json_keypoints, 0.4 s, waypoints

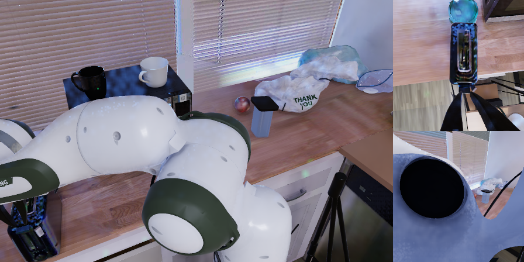R 406 382 201, 0 -1 -100, -13 -99 1, 20. Camera -191 181 848, 71 -34 -62, -43 -90 0
{"arm": {"points": [406.3, 382.7, 320.6, 409.2, 402.0, 200.4, 403.8, 361.9, 200.7]}}

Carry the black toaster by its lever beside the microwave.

{"arm": {"points": [405.1, 381.1, 318.1, 407.7, 400.4, 198.1, 402.3, 360.9, 198.2]}}
